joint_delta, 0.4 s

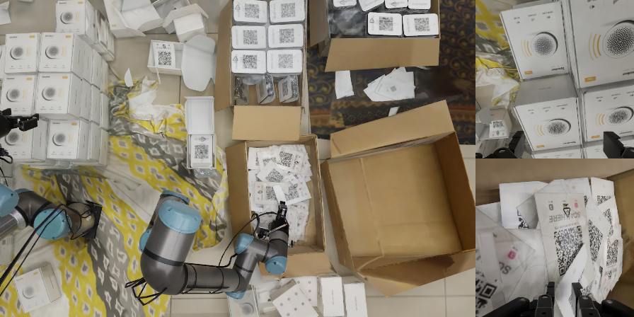R joints -11 -77 128 -135 -48 -11, 225 -671 79, 68 -5 -73, 73 -3 68, 22. L joints 72 -126 111 -103 -81 -15, 375 263 441, 49 1 -87, 1 100 2, 88. Camera 250 -476 1529, 10 2 -100, 18 -98 0

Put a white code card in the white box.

R501500500498502502478
